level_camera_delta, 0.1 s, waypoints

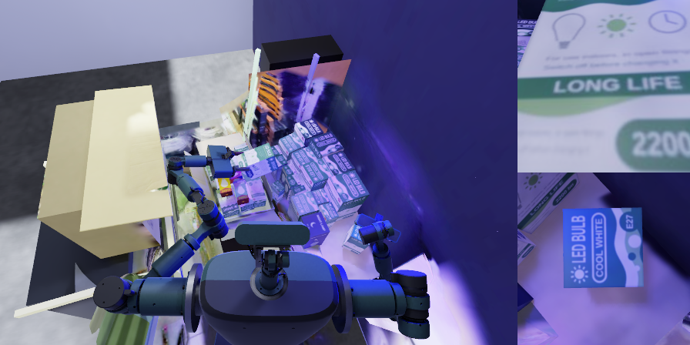R 496 1103 443, 20 90 38, 88 0 -48, 86. L -40 970 679, 92 31 23, 28 -12 -95, 80. Camera 1369, 2 84 54, 100 -2 0

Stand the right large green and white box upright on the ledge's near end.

R500500500500500500500 L520486453505506490493
